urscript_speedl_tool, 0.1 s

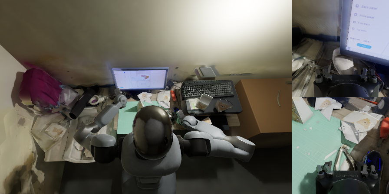R 203 1321 523, -34 79 51, 83 0 56, 69. L -257 1298 728, -20 75 63, 95 0 31, 71. Camera 1406, 0 88 47, 100 0 0

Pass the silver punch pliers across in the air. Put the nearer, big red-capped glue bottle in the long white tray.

speedl(in_tool([0.000, 0.000, 0.000, 0.00, 0.00, 0.00]), a=5) # right
rq_move(79) # right
speedl(in_tool([0.000, 0.003, -0.005, 0.00, 0.00, 0.00]), a=5) # left
rq_move(79) # left
